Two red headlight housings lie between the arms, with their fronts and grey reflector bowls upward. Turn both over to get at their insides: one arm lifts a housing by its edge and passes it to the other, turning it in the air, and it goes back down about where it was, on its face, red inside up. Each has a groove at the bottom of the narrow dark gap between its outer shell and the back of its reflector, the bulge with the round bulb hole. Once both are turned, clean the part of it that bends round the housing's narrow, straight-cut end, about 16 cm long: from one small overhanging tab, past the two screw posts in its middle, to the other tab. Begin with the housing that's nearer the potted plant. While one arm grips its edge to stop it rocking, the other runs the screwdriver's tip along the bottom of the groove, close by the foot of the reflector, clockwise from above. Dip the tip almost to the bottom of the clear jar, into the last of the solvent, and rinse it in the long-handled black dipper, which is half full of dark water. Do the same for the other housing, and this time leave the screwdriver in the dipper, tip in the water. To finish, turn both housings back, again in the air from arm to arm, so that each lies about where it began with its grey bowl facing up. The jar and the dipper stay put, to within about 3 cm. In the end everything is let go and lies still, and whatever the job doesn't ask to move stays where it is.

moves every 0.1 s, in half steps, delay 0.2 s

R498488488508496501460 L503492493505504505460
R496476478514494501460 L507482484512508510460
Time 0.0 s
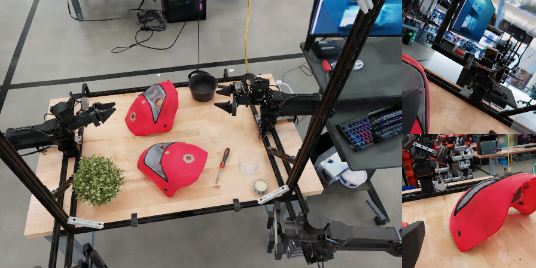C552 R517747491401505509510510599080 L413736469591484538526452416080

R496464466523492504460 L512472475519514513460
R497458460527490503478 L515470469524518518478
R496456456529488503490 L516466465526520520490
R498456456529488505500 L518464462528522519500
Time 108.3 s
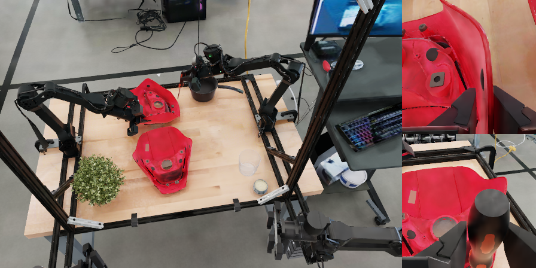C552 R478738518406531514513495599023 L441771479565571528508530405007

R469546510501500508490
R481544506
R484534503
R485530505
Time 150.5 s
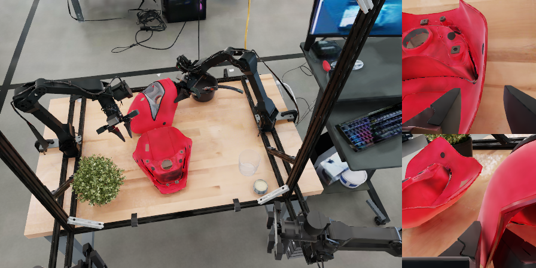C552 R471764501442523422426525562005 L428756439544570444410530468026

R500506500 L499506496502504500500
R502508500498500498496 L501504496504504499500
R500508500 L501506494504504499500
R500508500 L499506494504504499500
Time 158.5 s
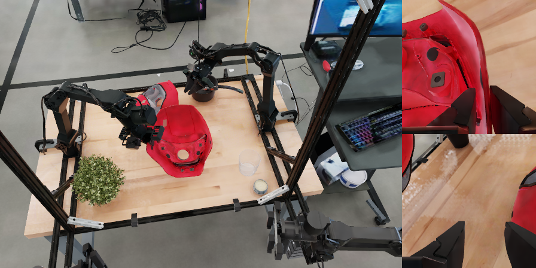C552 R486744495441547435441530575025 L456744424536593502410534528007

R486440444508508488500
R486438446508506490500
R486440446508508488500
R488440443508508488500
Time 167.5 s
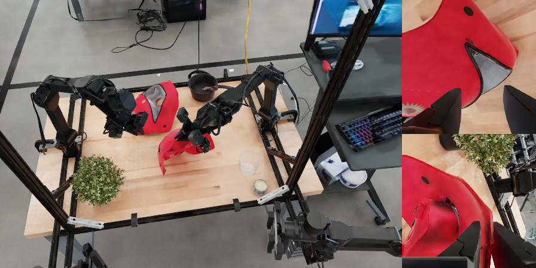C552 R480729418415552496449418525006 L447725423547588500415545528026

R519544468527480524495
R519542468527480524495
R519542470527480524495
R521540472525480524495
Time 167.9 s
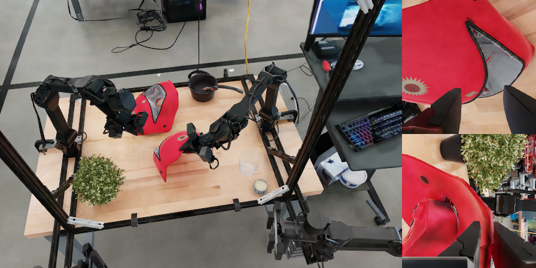C552 R484738412408538491461408503006 L447725423547588500415545528026

R522540476523480524495
R522538476523478526495
R523538482525480528495
R525540483525480528495
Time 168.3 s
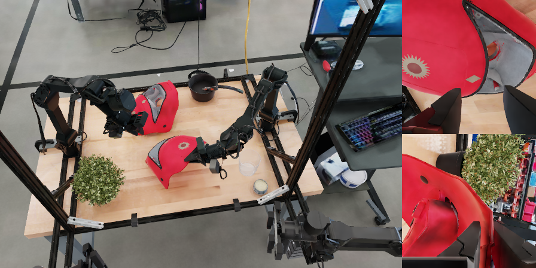C552 R488746406405525481478404483006 L447725423547588500415545528026

R526546487521484525495
R523548490516488521495
R515538495511492516495
R506532499508496509495
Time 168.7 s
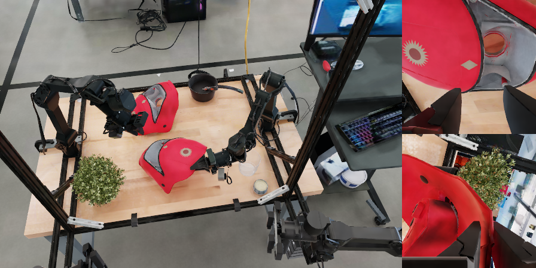C552 R493754403405512471498405468006 L447725423547588500415545528026

R500530500
R500528500
R500522500
R500512502
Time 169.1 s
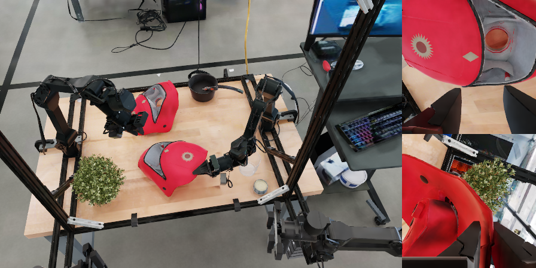C552 R494760403405509469502406465006 L447725423547588500415545528026

R500512502
R500512502
R498514502
R498512502
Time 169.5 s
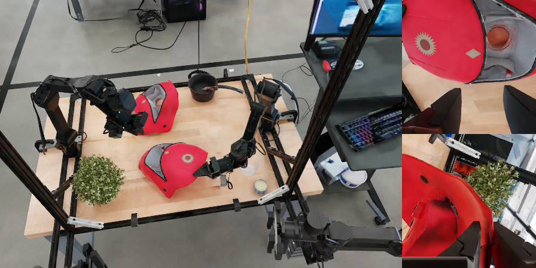C552 R494762403405508469503406466006 L447725423547588500415545528026

R498514502504500499495
R501516504
R501514504
R499510504
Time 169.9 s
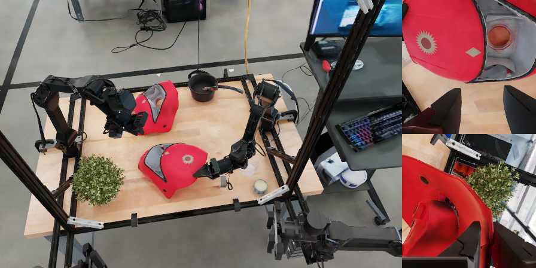C552 R494764402406509468504407465006 L447725423547588500415545528026

R499508504
R499506504
R498506502
R499506504
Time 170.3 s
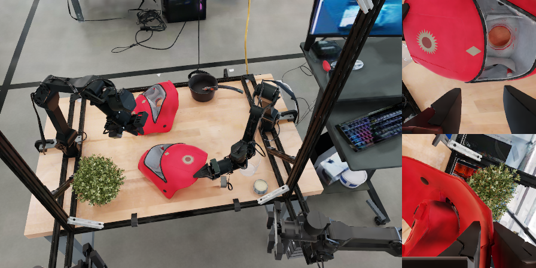C552 R494764403406509468504407464005 L447725423547588500415545528026

R498504502
R498504502
hold
hold
hold
R500502502500500500521
R500500500500500500521
R500502502500500500516
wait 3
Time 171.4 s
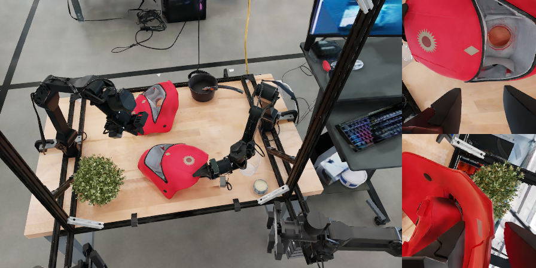C552 R494765403405509469503407464025 L447725423547588500415545528026

hold
R517500505
R532498508
R549494513
R556490518
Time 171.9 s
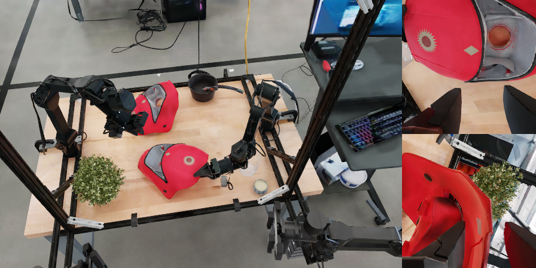C552 R497765404406509468503407464025 L447725423547588500415545528026

R542460517
R526430511
R509424506
R505434503
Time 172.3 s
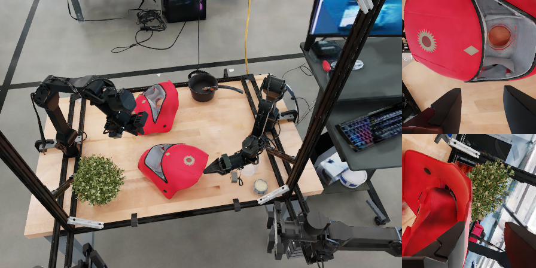C552 R505757407406508468504407464025 L447725423547588500415545528026

R500462500
R500486500
hold
hold
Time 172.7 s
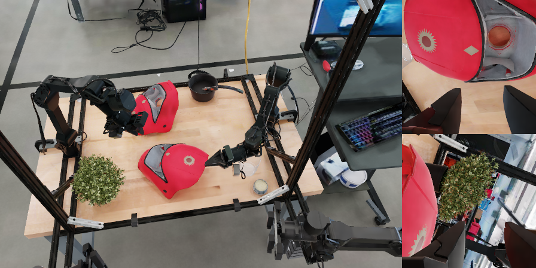C552 R506749407405508468504407464025 L447725423547588500415545528026

hold
hold
hold
hold
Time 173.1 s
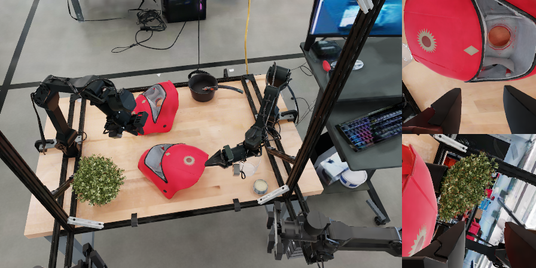C552 R506749407405508468504407464025 L447725423547588500415545528026

hold
hold
hold
hold
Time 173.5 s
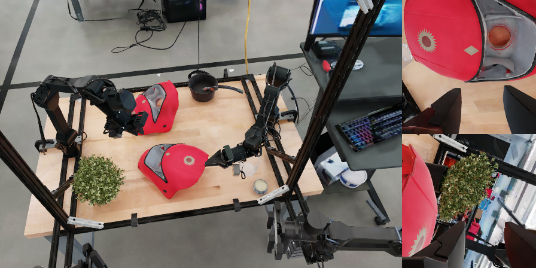C552 R506749407405508468504407464025 L447725423547588500415545528026

hold
hold
hold
hold
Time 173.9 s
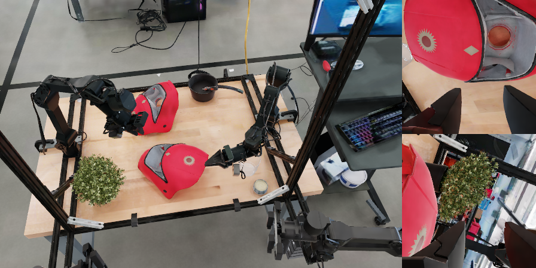C552 R506749407405508468504407464025 L447725423547588500415545528026

done
